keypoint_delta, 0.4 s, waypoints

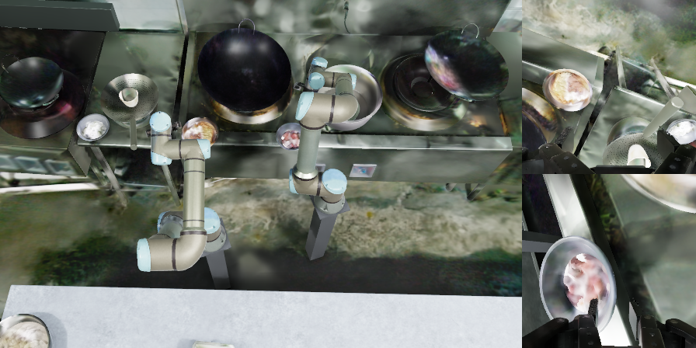R 216 2079 1473, -24 89 -40, 37 46 80, 36. L -418 1741 1152, -15 88 44, -94 1 -34, 88. Camera 2160, 0 88 48, 100 0 0

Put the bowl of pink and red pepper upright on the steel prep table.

R480556472503498494506502502
